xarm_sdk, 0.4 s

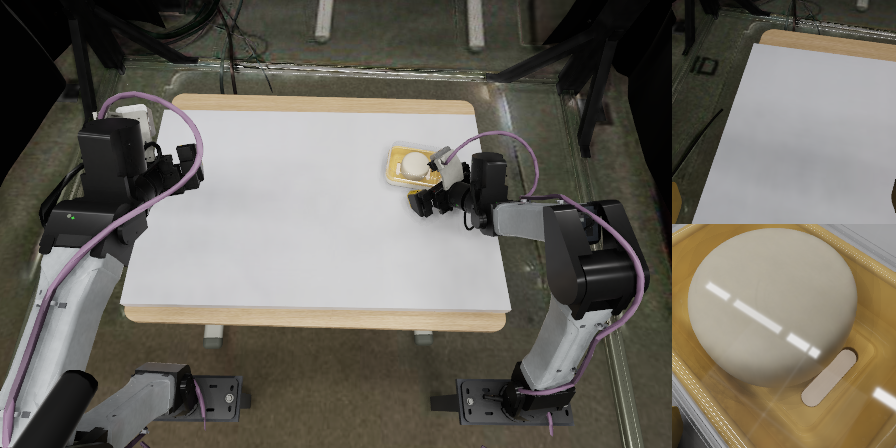R 464 -187 13, 62 46 -63, 59 -81 -1, 94. L 350 327 277, 76 17 -62, 21 -98 0, 94. Camera -11 40 854, 40 -1 -92, 1 -100 2
right.set_servo_cartesian([464.1, -186.9, 13.1, -179.1, -50.6, 35.3])
right.set_gripper_position(850)
left.set_servo_cartesian([350.5, 326.9, 277.1, -179.5, -51.5, 11.9])
left.set_gripper_position(850)

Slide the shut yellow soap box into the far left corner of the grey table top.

right.set_servo_cartesian([486.3, -158.0, 12.9, -177.4, -49.9, 47.6])
left.set_servo_cartesian([350.3, 326.9, 276.9, -179.5, -51.4, 11.9])
